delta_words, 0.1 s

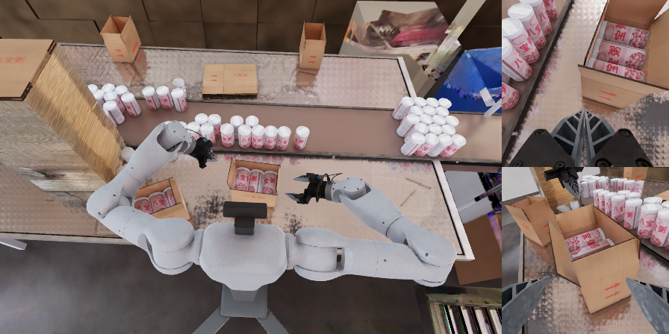R 183 997 487, -80 50 35, 48 16 86, 82. L -141 1008 616, 57 81 10, 18 0 -98, 0. Camera 1222, 1 86 50, 100 -2 0

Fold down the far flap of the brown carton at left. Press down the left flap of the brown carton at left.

R left 10 down 3 near 10 tipnear 1 ccw 2 tipleft 1 L right 6 up 2 near 5 cw 3 tipleft 1
